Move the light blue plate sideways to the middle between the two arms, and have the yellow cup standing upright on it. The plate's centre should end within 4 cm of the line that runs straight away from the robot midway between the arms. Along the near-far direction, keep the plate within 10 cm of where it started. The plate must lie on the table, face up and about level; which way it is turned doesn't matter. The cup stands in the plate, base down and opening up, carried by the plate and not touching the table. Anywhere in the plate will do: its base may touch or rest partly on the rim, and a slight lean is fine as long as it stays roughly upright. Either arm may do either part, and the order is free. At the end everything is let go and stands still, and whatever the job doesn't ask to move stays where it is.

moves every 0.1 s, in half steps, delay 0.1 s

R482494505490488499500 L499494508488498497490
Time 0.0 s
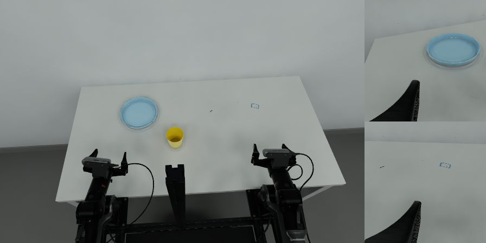C559 R583698345505533594600499495100 L430695333499530595599514496100

R461488512480478499500 L501488514474496494490
R445480520474470498500 L500480528468496492484
R438474528476468498500 L502476538467496490488
R430474536476466496500 L501480552465496488484
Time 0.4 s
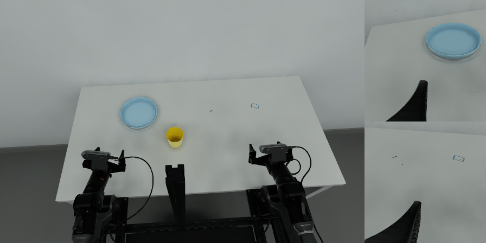C559 R578698347495545589600498507100 L430694336499544590599511496082

R425476541476466496500 L498484562465496488489
R421480543478468495500 L495490570467496488484
R417484543478470495500 L495494574469496488488
R436488534484478497500 L496496558477498488494
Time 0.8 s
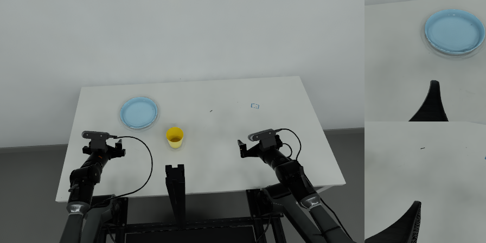C559 R565696352479558578596499526100 L429692346500562578600505496061

R436490532486480495500 L494500560479498489488
R430494534486476493500 L492504564477498488489
R428494531486478495500 L494504564479498489495
R426496529486478493500 L492506566479498489489
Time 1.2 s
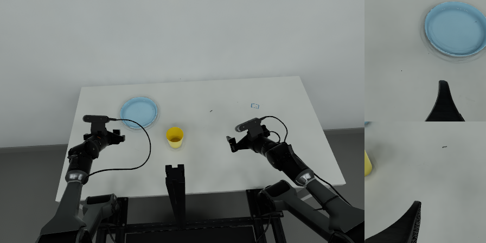C559 R554695357472567569592499539100 L428693356503573569600499497048

R420500527484478493500 L490512567479498489489
R418504525485478491500 L488512567479498487494
R417508519485478491500 L487516569479498487493
R415510515483478491500 L485518569479498487493
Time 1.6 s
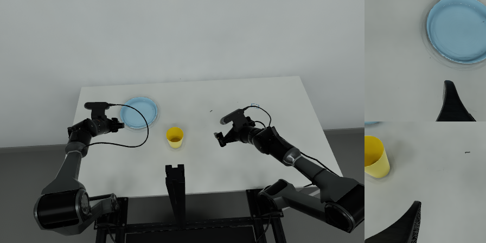C559 R541696362467574559587499550100 L426696367506581558600493499036

R419512513483478491500 L488520565479498487500
R417512509485478491500 L486522565479498487500
R414514504485478489500 L484526565479498485500
R416516501487480489500 L484528561481498485500
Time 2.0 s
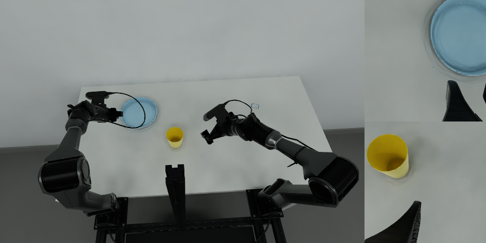C559 R527698364464581547580500560100 L423701378511587547599488500031

R416516497487480489500 L484532559481496483500
R418518493487480489500 L484534557481498483500
R424518491487482489500 L485532553481498485500
R446514493491486491500 L490522535487498487500
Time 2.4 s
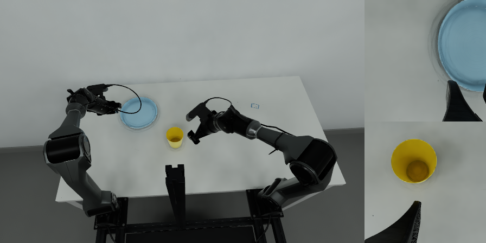C559 R513701364465586537573500569100 L419707388517591537598481503031

R456514491492488493500 L492518528489496489500
R461512489492490493500 L492518524491496489500
R463512490492490493500 L492518524491496489500
R467510490494492494500 L495516520491498489500
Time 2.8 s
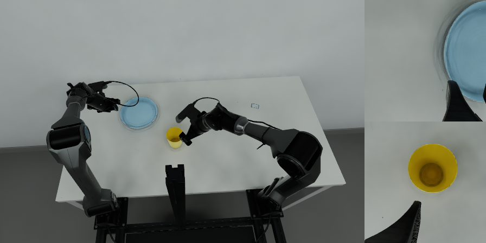C559 R506703363466589531568501573100 L417711393521593531597477505031

R472508492496492496500 L497510516493498491500
R476508492496494496500 L499508514495498492500
R480506495496494496500 L499506512495498492500
R480506493496496498500 L497506512496496494500
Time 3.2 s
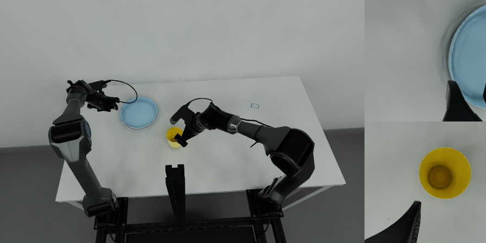C559 R501704361467590528566501575100 L416714396523593528597474506031

R480506493496496498500 L497506512496496494500
R482506495496496498500 L499504510496498494500
R486504495 L499500508496498494500
R492502497 L502498504
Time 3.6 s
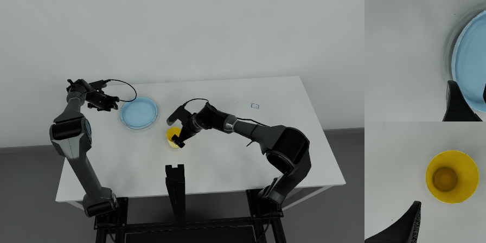C559 R499705361467591526565502576100 L415716397524594526596473507031

R496502498 L502496502
R496502498 L502496502
R496502498 L502496502
R496502498 L502496502
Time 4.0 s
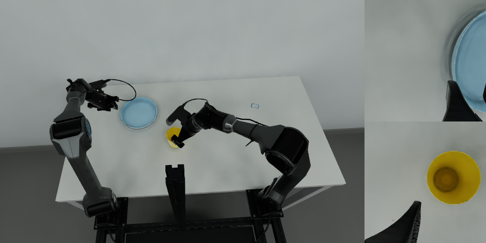C559 R498705361467591526564502577100 L415716398525593525596472507031

hold
hold
hold
hold
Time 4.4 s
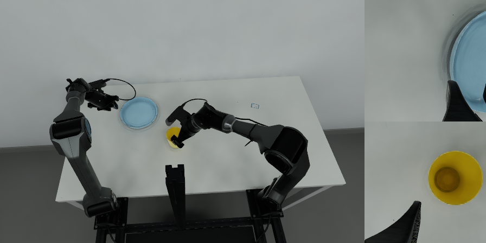C559 R498705360467591525564502577100 L416716398526593525595471508031

R490524505 L506522500
R481548511 L514544501
R473566516 L520562503
R469572518 L520570507
R471574516 L521570515
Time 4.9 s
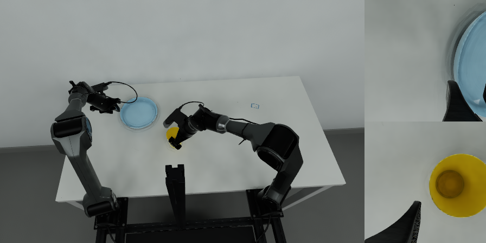C559 R495713362468592524564502577100 L417722397527593524595470510031

R471574516 L521568519
R479558513 L517554517
R485540511 L513540515
R491518507502500502494 L507522509504502504494
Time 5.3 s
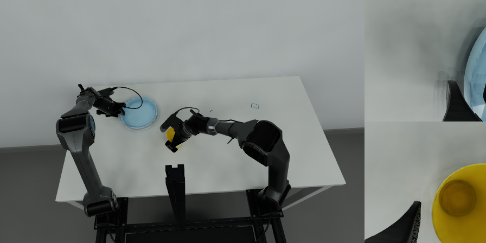C559 R491725364469592524564502577100 L420732399527593524595470510031

R494504506502500502494 L504510506504502504494
R496498504502500502488 L502504504504502502488
R496496504502500502488 L502504502502502502488
R496496504502500502488 L502504500502502502489
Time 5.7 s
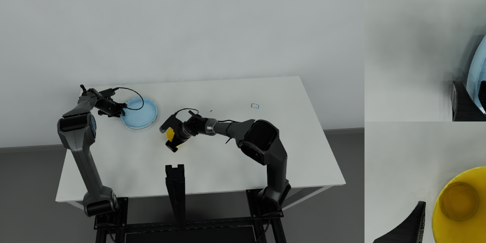C559 R491727364469592524564502577087 L421734400527593524595470510018

R496496504502500502488 L502504500502502502491
R498498504502500502488 L502504500502502502493
R498498502502500502488 L502502500502502502495
R498498502502500502488
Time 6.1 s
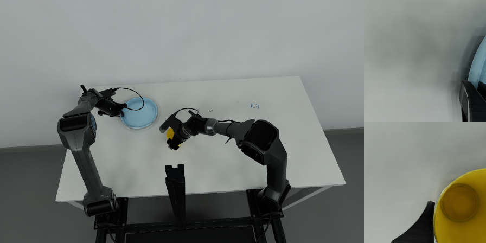C559 R490726364468592524564502577071 L421734400527593525595470509004

R500500500500500500488
R502502498500500500494
R502500498500500500494 L500502500500502502504
R502480498500500500494 L500494500
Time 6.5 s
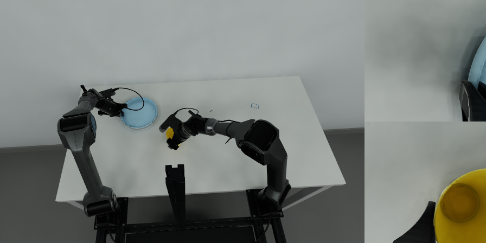C559 R490726365467591525564502577070 L421734400527593525595470510004

R502462498500500500504 L500488500
R502464498 L500488500
R500456500 L500484500
R500454502 L498482500
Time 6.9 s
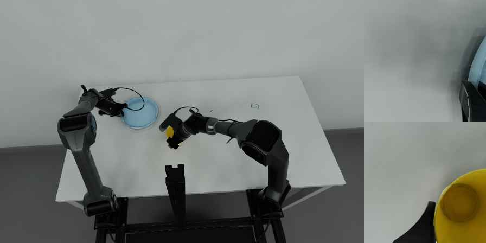C559 R490723364468591524563502577070 L421734400526593525595471509004

R500454502 L498480500
R500458502 L498480500
R500464500 L498480500
R502468500 L498478502
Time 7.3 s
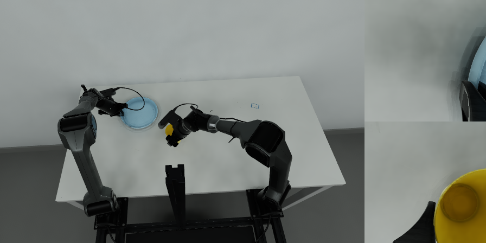C559 R490718364467591524563502578070 L421733400526593525595471509004

R502468502 L498478502
R502468502 L498478502
R502468502 L498476502
R502474502 L498478500
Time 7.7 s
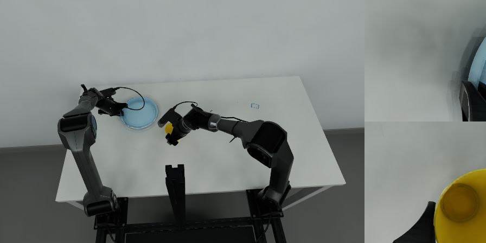C559 R490715364467591524563502578070 L421733400525593525596472508003

R502480504 L498478500
R502484504 L498480502
R502486504 L498480502
R502486502 L498480502
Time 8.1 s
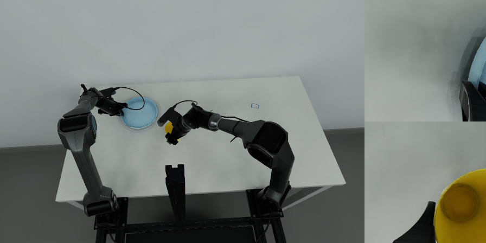C559 R490714364467591524563502578070 L421732400525593525596472508003

R502486502 L498480502
R502488502 L498482502
R502494502 L500488502
L500494502
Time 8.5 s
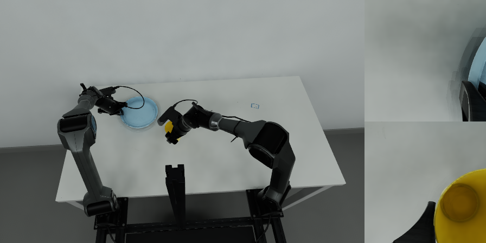C559 R490712364467591524563502577070 L421730400526593525596472507003

hold
hold
hold
L524500502
L550500503
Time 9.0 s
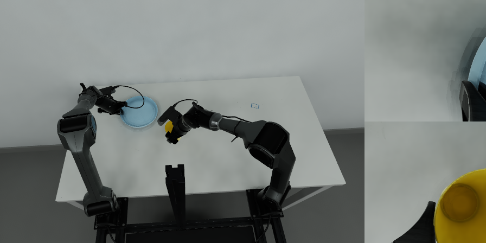C559 R490712364467591525563502577070 L421730401526593525596472508003

L572500505
L588504504
L582506505
L580506507
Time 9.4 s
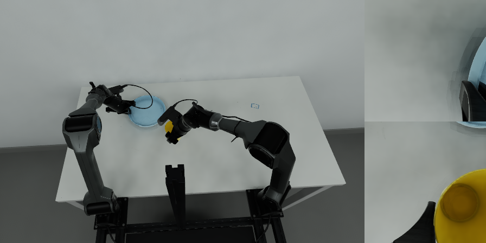C559 R490712364467591525563502577070 L433729401527593524595471508003

L580506507
L576506509
L580504509
L581502511
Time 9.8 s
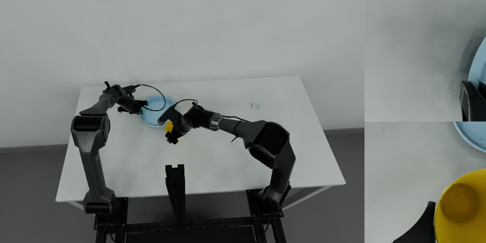C559 R490712364467591525563502577070 L446730401526594523595471508003

L577502515
L579510515
L581518515
L577522513
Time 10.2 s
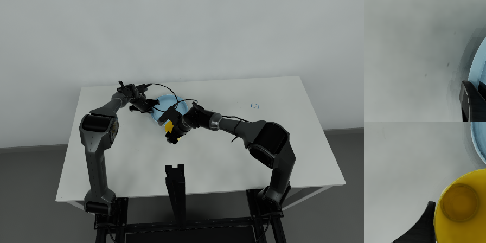C559 R490712364467591525563502577070 L460729402526594524596472508003

L571524513
L565526512
L541526513
L519524511
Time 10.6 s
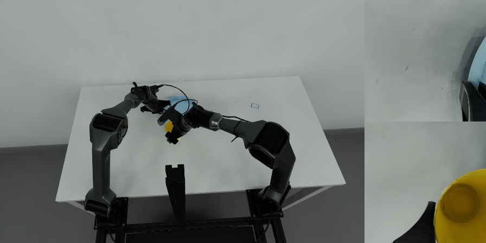C559 R490712364467591525563502577070 L472732403525594523596472508003

L505518508504500500528
L497516508504500502528
R505500522500504500500 L492498499502500502516
R507500543500508500500 L486480493
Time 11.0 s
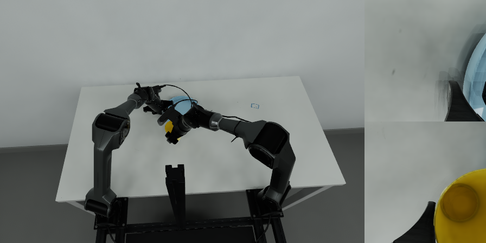C559 R490712365467591525563502577070 L473732404525594524596472508029

R510500563500512500500 L471460484
R513504575498514498500 L455446477
R515510573498514498500 L448448475
R516510569498512498500 L436462470
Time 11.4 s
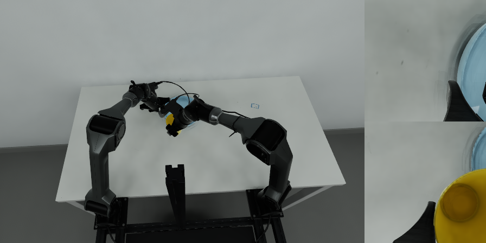C559 R491711374468591527568502573070 L470723402526593526595471509030

R516510567498512498500 L428474463
R516508569498512498500 L423480459
R513508551498508498500 L446490468
R512510555498508498500 L446492470
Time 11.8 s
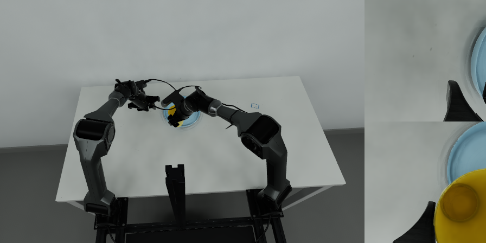C559 R493711384470591529573502568070 L458716398525593526596472509030

R514510563498510498500 L438494466
R516510567498512498500 L434496464
R518516569498512498500 L456500475
R516522565498512498500 L481506487
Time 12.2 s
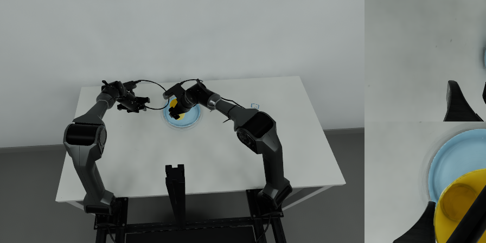C559 R494711394472591531577502564070 L448713394525593526596472509030

R516524559498510498500 L497510492
R515524549498510498500 L501512492
R512518533498506498500 L503512492
R510518527498506498500 L503512492
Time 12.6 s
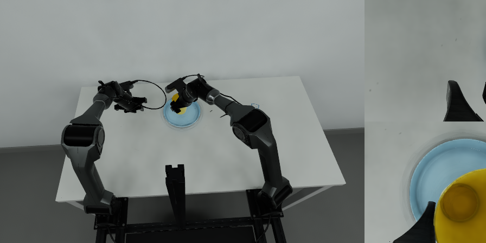C559 R496714402474591532580502560070 L447713393525593526596472509030

R509520523 L502510494
R509522523 L500508496
R509522521498504498500 L500504498
R509520521
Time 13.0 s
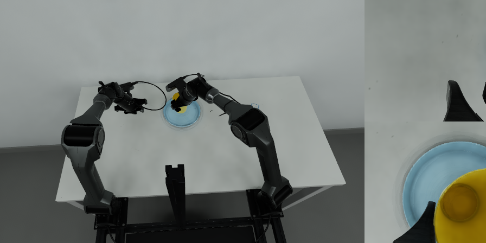C559 R496716405474591532581502559070 L447714392525594525596472508030

R509520521498504498500
R509520521498506500500
R509516517
R507512510
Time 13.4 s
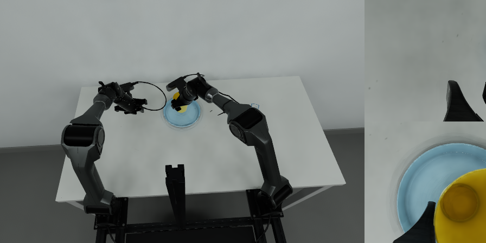C559 R497718407475591532582502558070 L447714392525594525596472508030

R505508508
R503506508
R503506508
R503506508
R504506506
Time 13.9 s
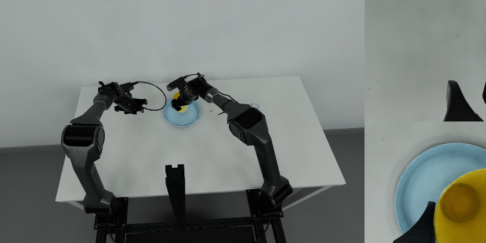C559 R497718408475591532582502557070 L447714392525594525596472508030

R504504504
hold
hold
hold
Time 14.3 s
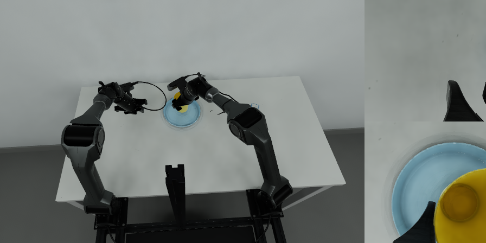C559 R498719408476592532583502556070 L447714392525594525596472508030

hold
R500514500
R498530500
R500536500
R502540496
R502528494500498498531
R502516496500498498531
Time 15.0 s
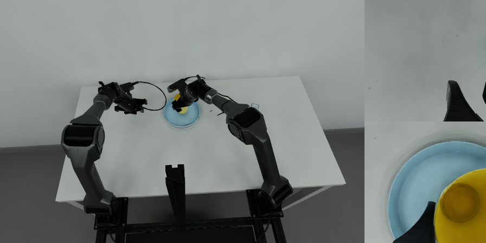C559 R497723409475591533583502556076 L447714392525594525596472508030

R500510496500500498519
R502510494
R502510494
R500510494
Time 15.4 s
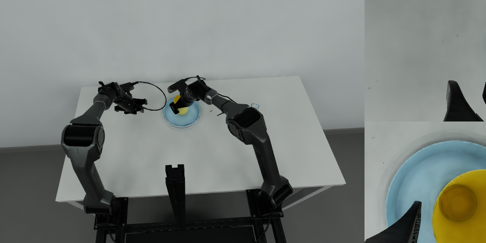C559 R498724409476591533583502556099 L447714392525594525596472508030

R500508494
R505482486
R511458479
R522418467
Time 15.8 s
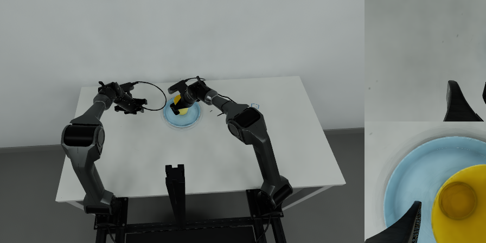C559 R499724408477592533583501556099 L447714392525594525596472508030

R529384460
R533370454
R535368450
R526414464
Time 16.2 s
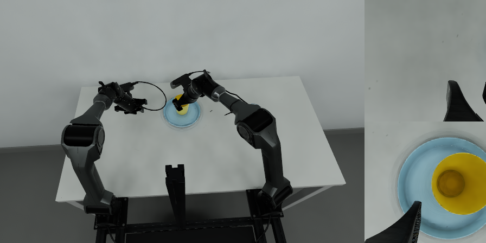C559 R502707403476591534583501556099 L447714392525594525596472508030

R516456477
R507484490
R502492494
R502492494
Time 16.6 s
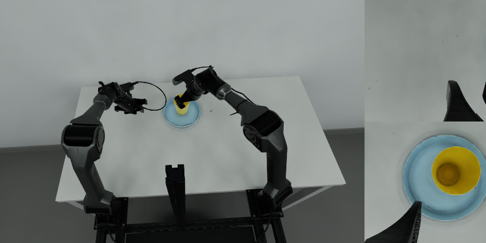C559 R505700400476591533583501556099 L447714392525594525596472508030

R502490494
R502490496
R500494498
R500496500
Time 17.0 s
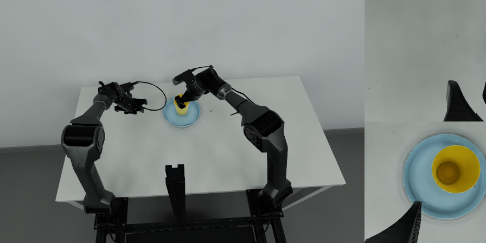C559 R505699399476592533583501556099 L447714392525594525596472508030

hold
hold
hold
hold
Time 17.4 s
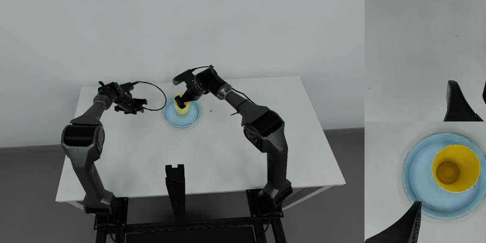C559 R505699399476592533583501556099 L447714392525594525596472508030

hold
hold
hold
hold
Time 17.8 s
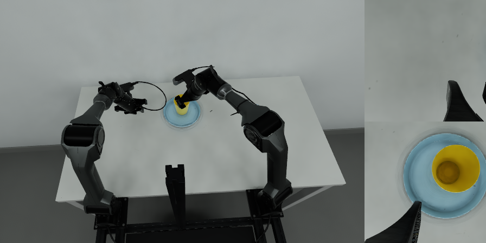C559 R505699399476592533583501556099 L447714392525594525596472508030

hold
hold
hold
hold
